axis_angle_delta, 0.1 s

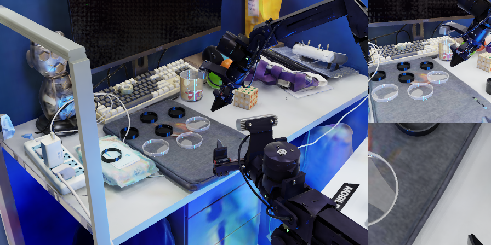R 471 -114 81, 44 18 -88, 38 -93 0, 72. L 214 183 198, 83 -56 1, -56 -83 -1, 88. Camera -198 897 725, 53 -68 -51, -79 -62 0

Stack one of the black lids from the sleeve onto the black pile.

right position: 3.3 1.6 0.7; rotation: 0.41 -0.91 0.00 4.0; gripper: 7.2
left position: 0.0 0.0 0.0
